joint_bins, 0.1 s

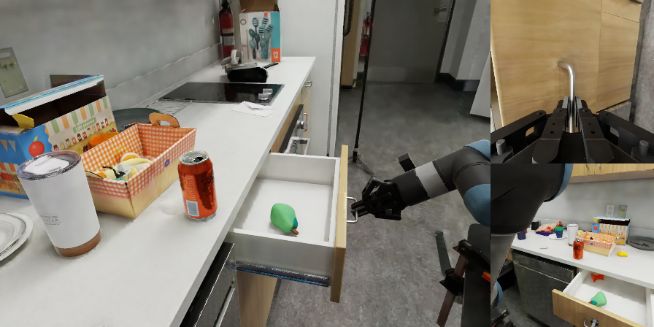R joints -249 -53 148 -190 -36 6, 430 -191 -108, 77 24 -59, -56 -17 -81, 7. Camera 291 492 381, 51 -72 -47, -83 -55 -5

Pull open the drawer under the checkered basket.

127 127 128 130 128 126 0
